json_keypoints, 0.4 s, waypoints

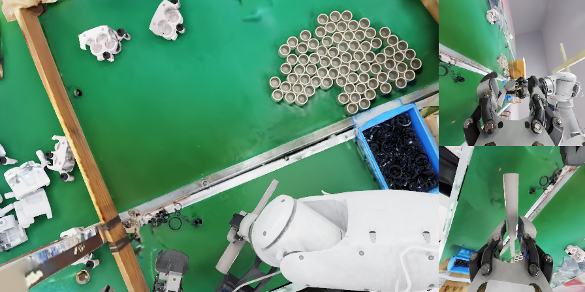R 348 151 138, -9 27 -96, 79 61 10, 24. L 357 280 190, 86 -50 -9, 0 -19 98, 61. Camera 488 143 820, 5 0 -100, -33 -94 -1
{"right": {"points": [359.3, 118.4, 252.5, 331.1, 138.0, 135.5, 365.3, 164.6, 139.8]}, "left": {"points": [253.1, 339.4, 201.4, 356.6, 272.2, 229.9, 356.7, 287.3, 150.5]}}

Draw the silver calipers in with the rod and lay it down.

{"right": {"points": [386.8, 89.9, 275.7, 376.5, 118.9, 159.3, 394.0, 128.3, 161.8]}, "left": {"points": [255.8, 306.1, 177.3, 360.4, 245.7, 214.7, 360.4, 249.0, 135.1]}}
